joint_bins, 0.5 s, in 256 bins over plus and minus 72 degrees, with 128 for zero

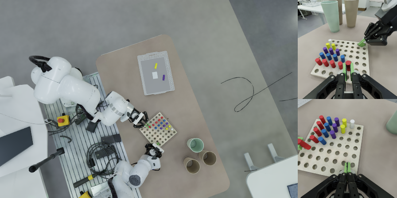R joints 17 1 16 -166 2 205 -1, 421 -151 30, 55 34 -76, 53 -85 0, 0. L joints -76 4 32 -143 -154 147 163, 406 -11 60, 48 -76 -44, -84 -53 1, 12. Camera 406 -19 1437, 5 13 -99, 94 -35 0

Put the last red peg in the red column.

128 128 128 128 128 128 128 0 128 130 128 129 127 127 128 1
